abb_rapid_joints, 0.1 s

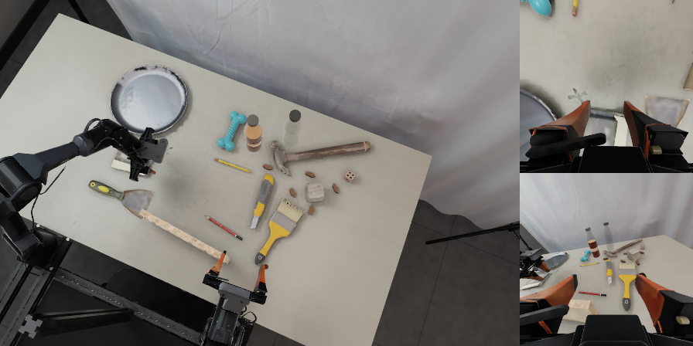R joints 1 2 0 0 20 14, 178 -272 174, 96 13 -26, 7 -97 -21, 100. L joints -23 114 -74 -18 49 71, 357 112 49, 7 -25 -97, -99 -17 -3, 55. Camera 117 -346 1242, 27 12 -96, 40 -92 0
T_ROB_R: MoveAbsJ [0.6,2.4,-0.2,0.3,20.0,13.9], vmax, fine, tool0;
T_ROB_R: g_MoveTo 99.8;
T_ROB_L: MoveAbsJ [-22.7,113.5,-74.0,-17.7,48.6,71.1], vmax, fine, tool0;
T_ROB_L: g_MoveTo 55.4;

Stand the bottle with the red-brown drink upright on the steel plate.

T_ROB_L: MoveAbsJ [-28.0,113.8,-81.9,-21.1,42.6,56.6], vmax, fine, tool0;
T_ROB_L: g_MoveTo 59.8;
